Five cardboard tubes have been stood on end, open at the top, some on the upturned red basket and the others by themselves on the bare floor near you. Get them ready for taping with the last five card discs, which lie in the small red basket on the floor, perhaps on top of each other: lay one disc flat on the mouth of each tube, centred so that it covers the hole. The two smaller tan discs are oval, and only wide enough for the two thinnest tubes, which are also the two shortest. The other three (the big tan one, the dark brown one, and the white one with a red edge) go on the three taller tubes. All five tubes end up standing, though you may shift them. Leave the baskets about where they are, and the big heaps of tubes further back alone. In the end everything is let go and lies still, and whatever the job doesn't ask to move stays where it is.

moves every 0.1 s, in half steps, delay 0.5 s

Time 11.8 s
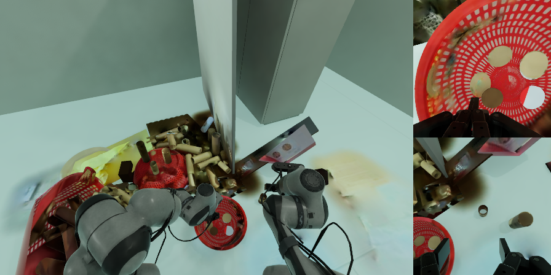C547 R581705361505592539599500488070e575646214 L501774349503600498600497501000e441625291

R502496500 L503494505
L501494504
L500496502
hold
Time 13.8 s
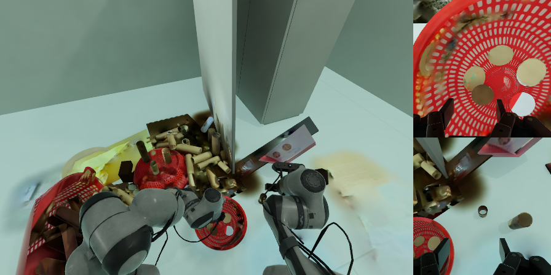C547 R582705361505592540599500488070e575646214 L506775345500600501596500527061e442626293

L521524491496486497500
L517518494496492497500
L515516496
L510514497
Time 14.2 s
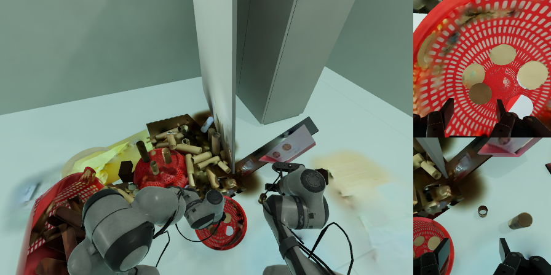C547 R582705361505592540599500488070e575646214 L507776344499600502593500536061e442627295

L510512497
L511512495
L508508497
L504504499
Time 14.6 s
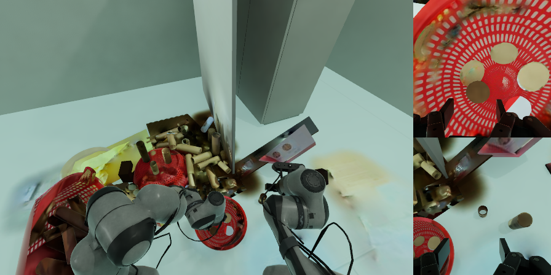C547 R582705361505592540599500488070e575646214 L509778343499600501591500541061e442628298

hold
hold
hold
hold
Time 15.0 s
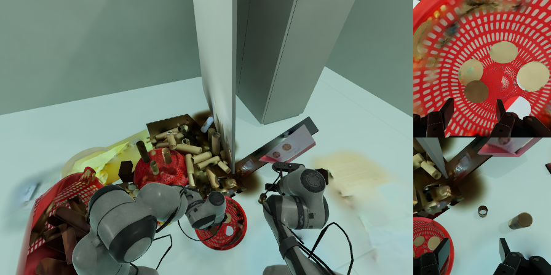C547 R582705361505592540599500488070e575646214 L509779343500600500591500542061e443628299

L496520499
L492540499
L494542497
L495548491
L499546492
L501540496
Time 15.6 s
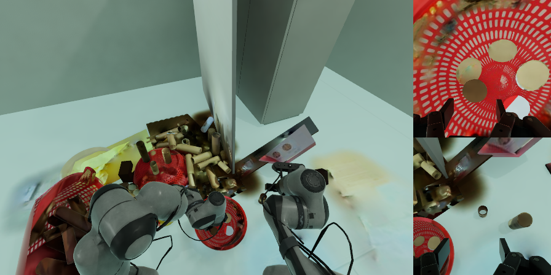C547 R582705361505592540599500488070e575646214 L510780343500600500591500542061e443629301

L503534496
L504528499
L506524501
L506522501
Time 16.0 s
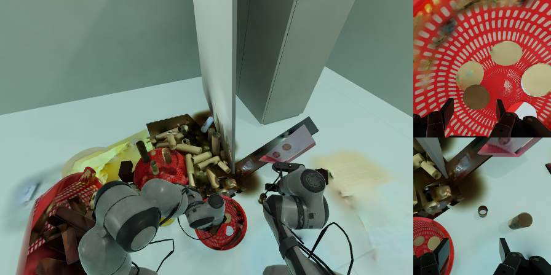C547 R582705361505592540599500488070e575646214 L509785343500600501591500542061e444631306

L506520501
L504520501
L504514501
L504508501
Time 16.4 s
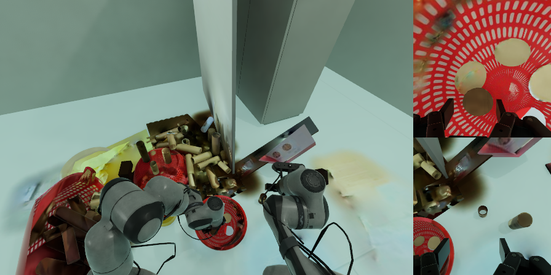C547 R582705361505592540599500488070e575646214 L508790343500600500591500542061e445634310

L504504501
L504502503
hold
hold
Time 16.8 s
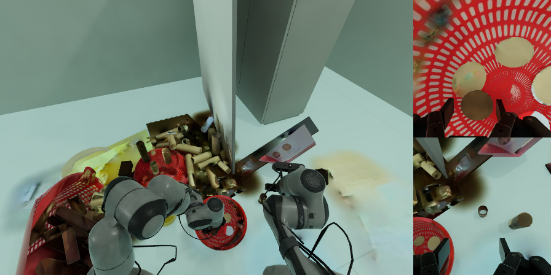C547 R582705361505592540599500488070e575646214 L508793343500600500591500542061e446635313

hold
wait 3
L500500500500500500460
L500498500500500500460
L500498500500500500460
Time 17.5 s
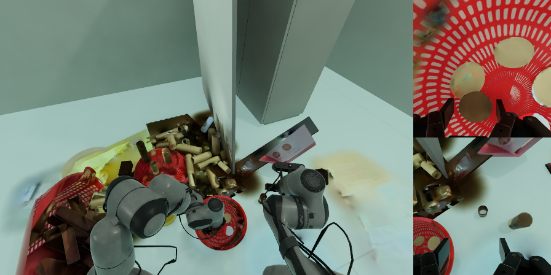C547 R582705361505592540599500488070e575646214 L509794343500600500591500542061e447636313

L499496496500500500460
L495492493500500500460
L495492493500500500460
L495492493500500500460
L495492493
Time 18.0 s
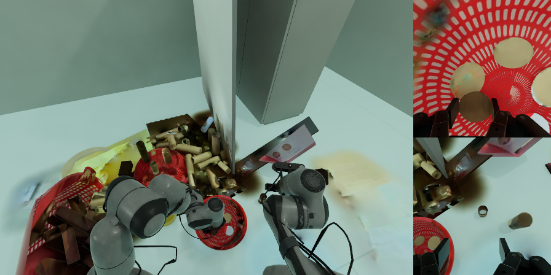C547 R582705361505592540599500488070e575646214 L509794343500600501591500542047e447636313

L495492493
L495492493
L495492493
L494492497
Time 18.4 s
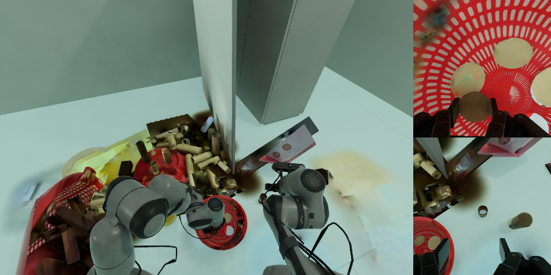C547 R582705361505592540599500488070e575646214 L509793343500600501591499542045e447636313

L494492499
L494494501
L496496501
hold
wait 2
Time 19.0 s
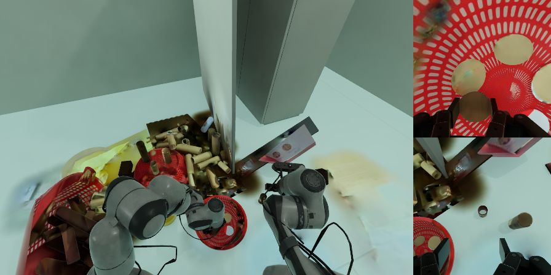C547 R582705361505592540599500488070e575646214 L509793342500600501591499542045e447635313

hold
R486504500498502502500 L497476504
R474508500496506501500 L493450507
R460516500495508503500 L479428517
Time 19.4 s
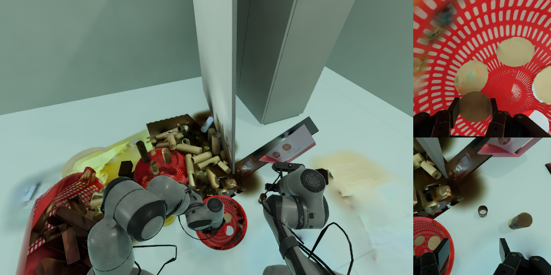C547 R582705361505592540599500488070e575646214 L508792343500600501590499543045e446635311

R449524501493510503500 L462414527
R441528500493510505500 L449408533503502507490
R450524499495508505500 L454426526503502508490
R451528501495508505500 L448430527503502508490
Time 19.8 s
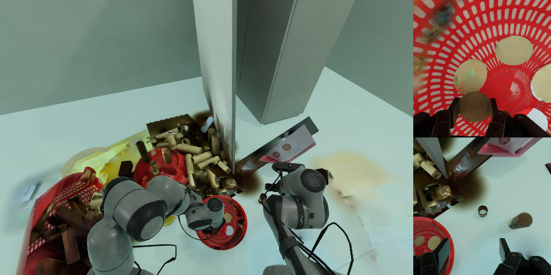C547 R581705361505592540599500488070e574646214 L509791342501600500591499542045e445634310

R451530501495508507500 L447432529503502507490
R447536501495510507500 L445428535501504506490
R455530502497508508500 L453440530501504506490
R455534504497508506500 L453440534501502506490
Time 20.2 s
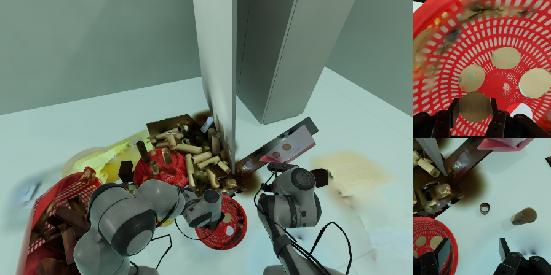C547 R577708361507593537599499483070e574645216 L507780346503600499590497543045e442629301

R455536506497508506500 L451438535
R453542505497510508500 L445434543
R459536506499508506500 L456442536
R459538504499508506500 L456440540
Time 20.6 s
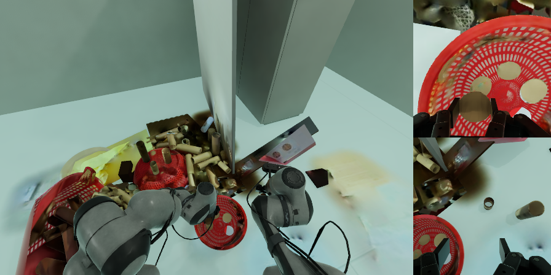C547 R572712361507594533598500479070e573643218 L500771351502600500591498542045e441625288

R459542504499510508500 L456440542
R455546502497510508500 L451436548496502499490
R462540501499508506500 L462446541
R462544501499508506500 L460446543
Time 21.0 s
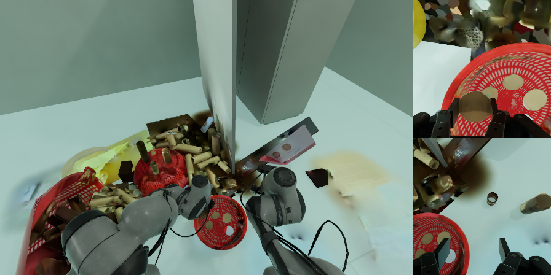C547 R568716361508595530597500475070e573640221 L492763357501600501591499542045e441623278

R462546501499510506500 L458446542
R460550500497512508500 L451442550
R466544499497510506500 L460450541
R466546499497510506500 L457452544
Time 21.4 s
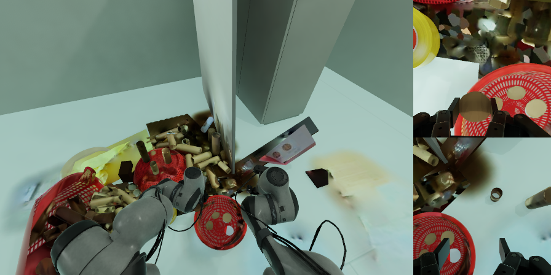C547 R563721361508596528596500472070e572638225 L484756363500600502591499541045e441623273

R464546499499510506500 L453452546496502501490
R462550499499510508500 L444448553496504501490
R468542499499508506500 L451456546495502503490
R468546497497510506500 L447456549495502503490
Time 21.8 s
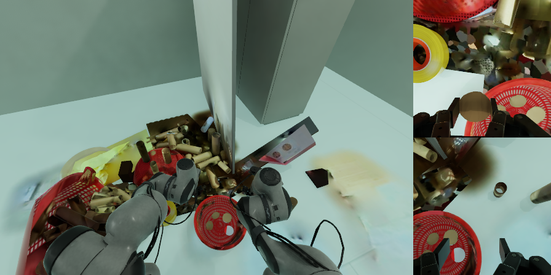C547 R559726361508597525595501468070e571635229 L477749370501600502591498541045e440623272

R468548497497512506500 L442456550495502503490
R464550499497512508500 L437452558493504503490
R470542500499510506500 L447462549493502503490
R472542500499510506500e483488532 L446464553493502503490
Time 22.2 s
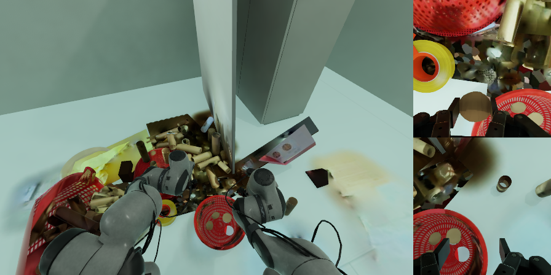C547 R556731362508597522593501464070e571632234 L470743376502600503591497541045e439623272

R470544500497512506500 L443468559493502503490
R469548502497512506500 L436466566492502503490
R475540503497510506500 L445474557492502503490
R475540505497512506500 L443476559492502503490
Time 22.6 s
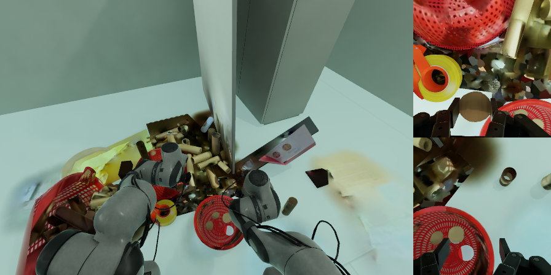C547 R552737361507598519592501460070e570630239 L462737383502600503591497541045e438623273

R473542504497512506500 L439476562492502503490
R469546506497514506500 L432472567492502503490
R473538504497512506500 L441478558492502501490
R471540504497512506500 L439480560492502501490
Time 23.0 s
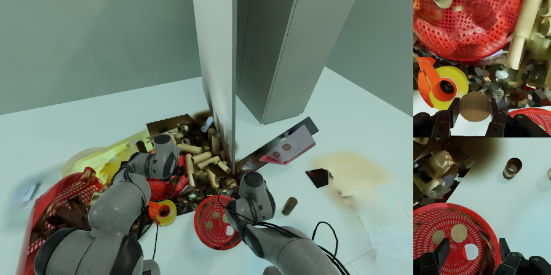C547 R548743361507598517590501457070e569628244 L454731390501600504592497540045e437623275

R471542504497512506500 L434480563492502503490
R469546504497512506500 L427478570492502503490
R473538504497510506500 L439484560492500503490
R473540504497512506500 L434486563492500503490
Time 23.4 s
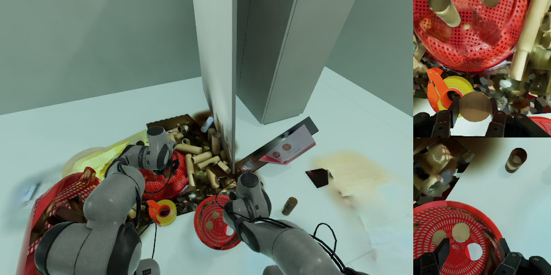C547 R546749361506599514588501453070e567626250 L446726397501600504592498540045e434623280

R473542504497512506500 L430486565492500503490
R471546504495514505500 L423484572492502503490
R477540503497510504500 L433488561492502503490
R477540505497510504500 L430492563492500503490
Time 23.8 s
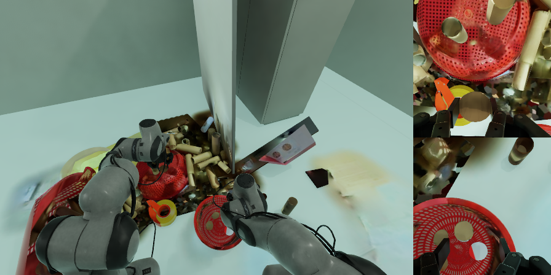C547 R542754361506599512586501450070e567625257 L438722404501600504592497539045e431623286

R477542505497510504500 L428494567492500503490
R475548505495512503500 L419494571492500503490
R479540503498510502500 L431498561492500503490
R477542505497510504500 L426502564492500503490
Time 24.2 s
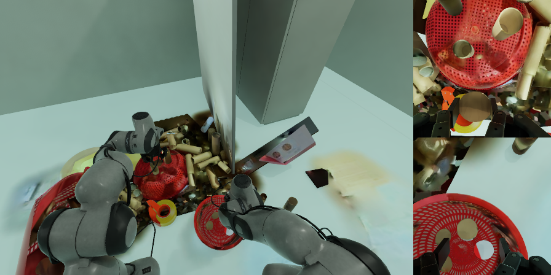C547 R539760361504600509584502446070e566624265 L429719412501600504592497539045e428624292

R477544505497510504500 L424504568492500503490
R475546503495512503500 L419504571492500503490
R478540501495510503500 L426506562492500503490
R478536501497510506500 L431512557491500505490
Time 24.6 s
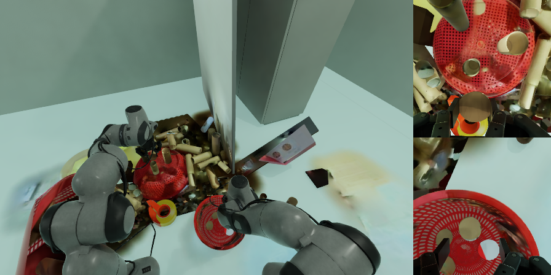C547 R536766361503600506581501442070e566623275 L420716421502600504592497538045e423627300

R480532501497508506500 L438518550491500505490
R482528501499508504500 L445518547491500505490
R484524500500506502500 L450520539491500505490
R486520500500506502500 L453518534491500505490
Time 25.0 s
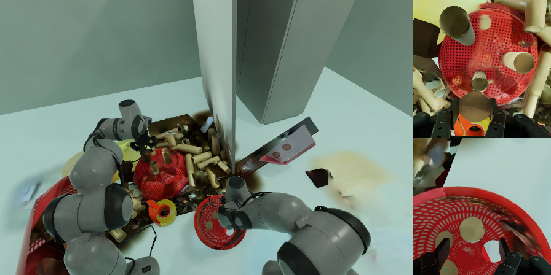C547 R534771361503600504579500439070e568624283 L412714428502600504592497538045e420630306

R488516500500506502500 L458518528491498505490
R490514501500506502500 L460518525493498505490
R492512501 L462518523493498505490
R492512501 L463518521491500505490
